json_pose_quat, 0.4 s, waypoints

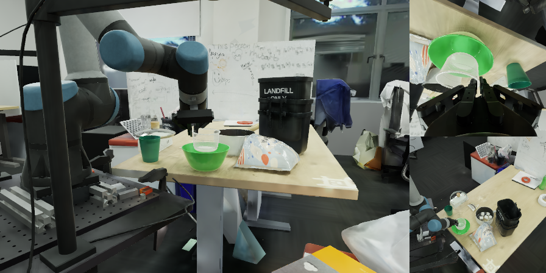R 377 -76 124, 45 49 -75, -77 64 -4, 6. Camera -204 -704 278, 70 69 -20, 70 -71 0
{"arm": {"position": [0.377, -0.076, 0.124], "rotation": [0.329, -0.403, 0.844, 0.134], "gripper": 0.006}}

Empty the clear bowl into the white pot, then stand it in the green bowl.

{"arm": {"position": [0.377, -0.076, 0.076], "rotation": [0.326, -0.404, 0.845, 0.129], "gripper": 0.000}}
